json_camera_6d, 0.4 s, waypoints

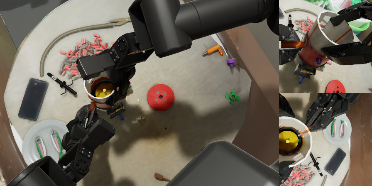R -115 -18 839, -45 41 79, -46 -87 19, 92. L -146 53 861, 5 -55 83, 74 58 34, 16. Camera 1005, 0 -22 -98
{"right": {"position": [-0.115, -0.018, 0.839], "rotation": [-0.767, 0.276, -0.579, -0.458, -0.868, 0.193], "gripper": 0.092}, "left": {"position": [-0.146, 0.053, 0.861], "rotation": [0.667, -0.600, -0.442, 0.743, 0.578, 0.337], "gripper": 0.016}}

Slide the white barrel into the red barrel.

{"right": {"position": [-0.115, -0.018, 0.839], "rotation": [-0.767, 0.276, -0.579, -0.457, -0.868, 0.192], "gripper": 0.051}, "left": {"position": [-0.142, 0.057, 0.864], "rotation": [0.802, -0.487, -0.346, 0.588, 0.544, 0.598], "gripper": 0.000}}
